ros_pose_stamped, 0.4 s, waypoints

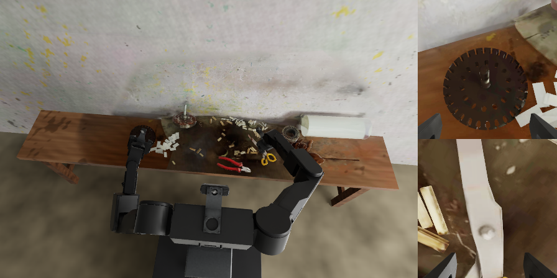R 540 -277 25, 4 4 -100, 54 -84 -1, 53. L 467 409 163, 79 15 -59, -6 -94 -33, 70. Camera -168 5 1327, 50 3 -87, 8 -100 1
right_pose: {position: {x: 0.5401, y: -0.2771, z: 0.0250}, orientation: {x: -0.959, y: -0.283, z: -0.027, w: 0.011}}
right_gripper: {position: 0.0532}
left_pose: {position: {x: 0.4668, y: 0.4091, z: 0.1628}, orientation: {x: -0.886, y: 0.101, z: -0.432, w: 0.135}}
left_gripper: {position: 0.0699}

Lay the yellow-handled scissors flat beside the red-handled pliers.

right_pose: {position: {x: 0.5405, y: -0.2764, z: 0.0103}, orientation: {x: -0.957, y: -0.288, z: -0.023, w: 0.004}}
right_gripper: {position: 0.0543}
left_pose: {position: {x: 0.4667, y: 0.4091, z: 0.1626}, orientation: {x: -0.886, y: 0.101, z: -0.433, w: 0.135}}
left_gripper: {position: 0.0700}
